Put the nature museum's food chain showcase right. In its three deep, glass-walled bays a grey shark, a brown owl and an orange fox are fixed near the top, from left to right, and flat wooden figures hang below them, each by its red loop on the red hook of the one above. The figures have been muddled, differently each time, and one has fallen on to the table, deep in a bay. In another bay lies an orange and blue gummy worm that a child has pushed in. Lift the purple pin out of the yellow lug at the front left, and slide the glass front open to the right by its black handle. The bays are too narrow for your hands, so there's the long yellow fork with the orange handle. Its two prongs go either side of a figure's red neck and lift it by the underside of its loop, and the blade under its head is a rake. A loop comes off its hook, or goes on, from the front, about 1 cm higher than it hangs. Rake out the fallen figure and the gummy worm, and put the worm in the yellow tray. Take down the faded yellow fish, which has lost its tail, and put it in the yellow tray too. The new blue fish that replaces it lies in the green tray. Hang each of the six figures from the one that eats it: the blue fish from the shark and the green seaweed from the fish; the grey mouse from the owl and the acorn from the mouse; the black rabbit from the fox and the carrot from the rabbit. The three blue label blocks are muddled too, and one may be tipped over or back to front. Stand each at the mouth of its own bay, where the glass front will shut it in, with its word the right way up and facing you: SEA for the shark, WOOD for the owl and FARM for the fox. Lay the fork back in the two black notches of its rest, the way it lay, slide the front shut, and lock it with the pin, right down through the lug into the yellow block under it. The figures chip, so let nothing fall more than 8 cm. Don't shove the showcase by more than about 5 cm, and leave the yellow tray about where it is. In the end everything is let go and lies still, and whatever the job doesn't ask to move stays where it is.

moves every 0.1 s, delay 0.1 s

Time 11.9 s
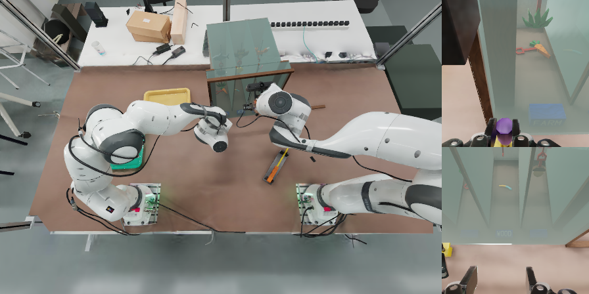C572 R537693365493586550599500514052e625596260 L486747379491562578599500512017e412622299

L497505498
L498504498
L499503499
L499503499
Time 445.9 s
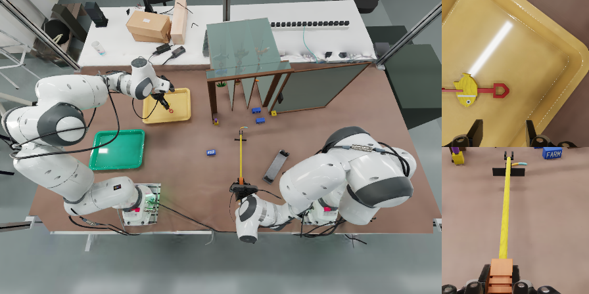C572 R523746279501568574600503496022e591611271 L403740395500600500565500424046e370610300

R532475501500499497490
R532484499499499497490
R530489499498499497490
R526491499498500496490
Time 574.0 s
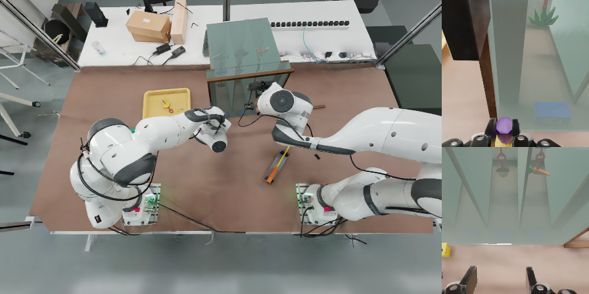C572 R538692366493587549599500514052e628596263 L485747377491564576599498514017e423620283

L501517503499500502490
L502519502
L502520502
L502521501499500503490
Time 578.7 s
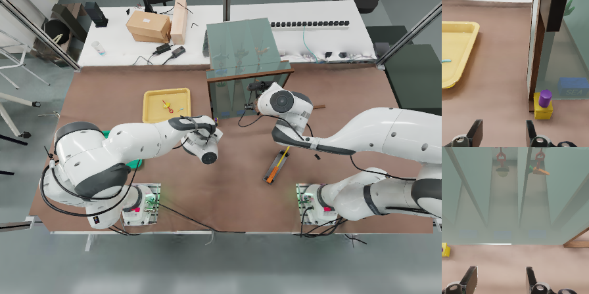C572 R538693366493587549599500514052e628596263 L471741358488567574599502514047e410608274

L485491494504500499500
L487491495504500499500
L487491496504500499500
L488491496504500499500
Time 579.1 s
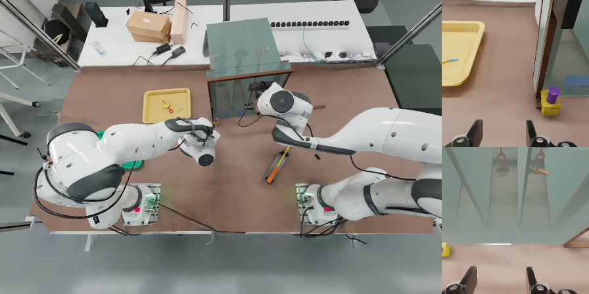C572 R538693366493587549599500514052e628596263 L469740356488567574599502514047e408606273

L490491497504500499500
L492491499504500498500
L494492500504500498500
L495492501504500498500
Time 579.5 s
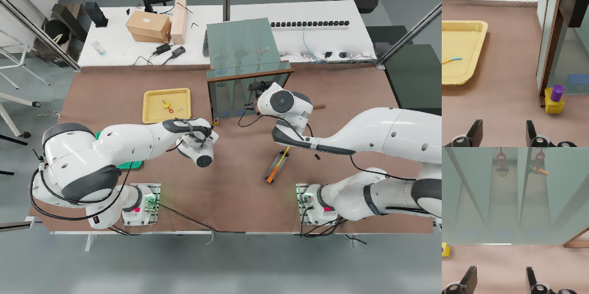C572 R538693366493587549599500514052e628596263 L467740355488567573599502514047e407605272

L496493502504500499500
L496493502504500499500
L496494501504500499500
L498496500
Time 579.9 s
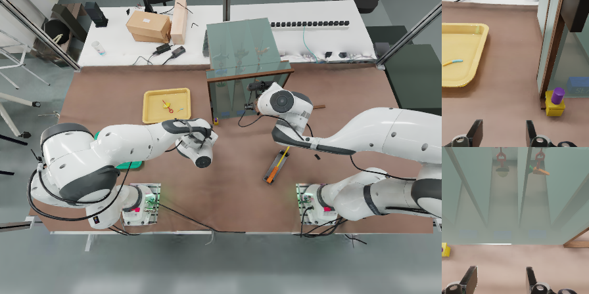C572 R538693366493587549599500514052e628596263 L466739355489565575599501514047e406605272

L499498500
hold
hold
hold
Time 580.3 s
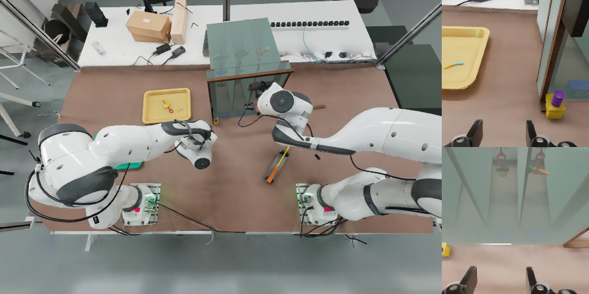C572 R538693366493587549599500514052e628596263 L466738355489564576599501514047e405604271

hold
hold
hold
hold
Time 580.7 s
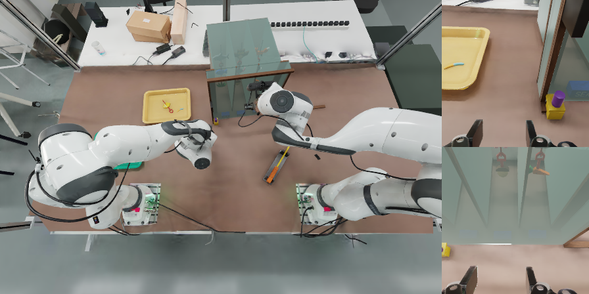C572 R538693366493587549599500514052e628596263 L466738355489564576599501514047e405604271

hold
hold
hold
hold
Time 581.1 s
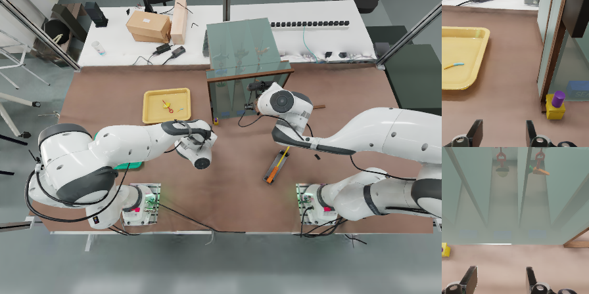C572 R538693366493587549599500514052e628596263 L466738355489564576599501514047e405604271

hold
hold
hold
hold
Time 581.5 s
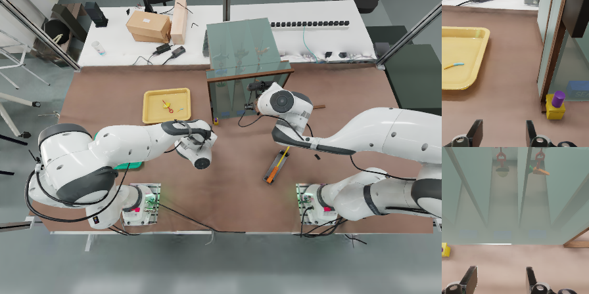C572 R538693366493587549599500514052e628596263 L466738355489564576599501514047e405604271

done
